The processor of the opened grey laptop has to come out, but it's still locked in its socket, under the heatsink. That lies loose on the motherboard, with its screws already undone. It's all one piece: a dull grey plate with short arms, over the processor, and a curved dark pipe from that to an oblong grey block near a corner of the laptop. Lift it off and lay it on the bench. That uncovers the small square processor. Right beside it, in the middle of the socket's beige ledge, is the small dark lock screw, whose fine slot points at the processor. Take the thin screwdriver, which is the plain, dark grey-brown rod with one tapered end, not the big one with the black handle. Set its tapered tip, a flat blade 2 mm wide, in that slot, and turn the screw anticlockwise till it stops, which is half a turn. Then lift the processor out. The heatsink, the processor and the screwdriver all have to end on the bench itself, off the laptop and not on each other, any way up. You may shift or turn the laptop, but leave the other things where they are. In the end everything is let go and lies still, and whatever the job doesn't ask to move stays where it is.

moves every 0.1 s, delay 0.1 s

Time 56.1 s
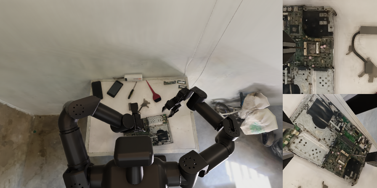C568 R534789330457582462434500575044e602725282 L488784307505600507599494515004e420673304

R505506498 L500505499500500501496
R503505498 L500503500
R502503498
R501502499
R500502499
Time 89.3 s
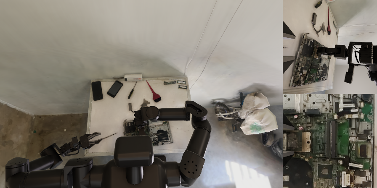C568 R490801316499600505401500484037e572726306 L425784292589525539540500408030e354707233

R520495530499500500490
R521499530
R521499531
R521500531499501499490
R522500531
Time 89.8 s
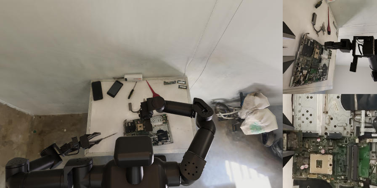C568 R501800330499600503401500484037e576722305 L425784292589525539540500408030e354707233

R522500531e503498499
R523501530499500500490e501500500
R520502528
R518505525
R515506523499501499490
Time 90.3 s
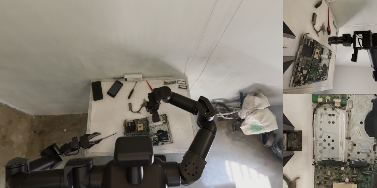C568 R512801344499600501401499484037e576720306 L425784292589525539540500408030e354707233

R511506517
R506509510
R503512506
R502513503
R501512500
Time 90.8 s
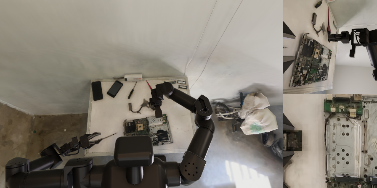C568 R516805350500600501401500485037e574721307 L425784292589525539540500408030e354707233

R500510499
R499508498
R499507498
R499507498
R499507498
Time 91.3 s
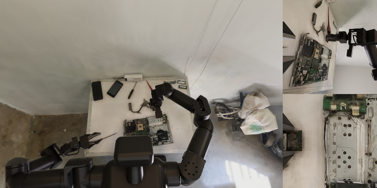C568 R516809350500600501401500485037e573722307 L425784292589525539540500408030e354707233

R499507498
R499505498
R499502499
hold
R499501499
